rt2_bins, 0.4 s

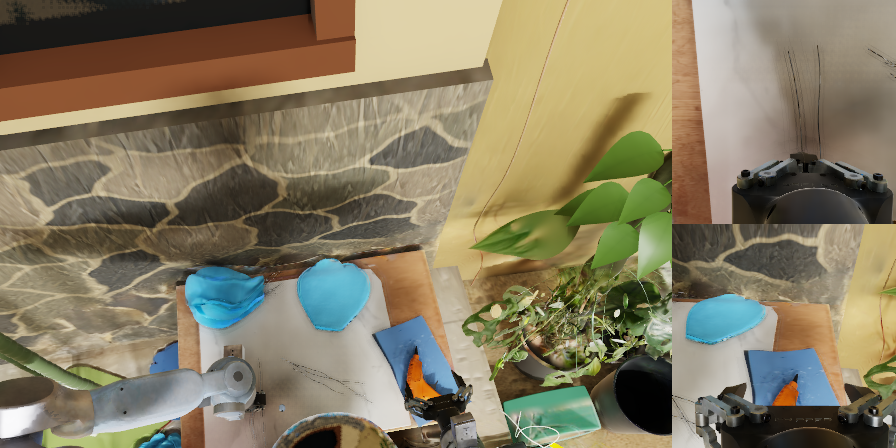R 295 -222 108, 80 10 -59, 13 -99 1, 103. L 274 187 19, 0 0 -100, -1 -100 0, 1. Camera 22 -5 1384, 47 -3 -88, -9 -100 -1

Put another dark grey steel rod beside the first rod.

0 128 128 128 128 128 128 0 128 130 124 128 128 128 255
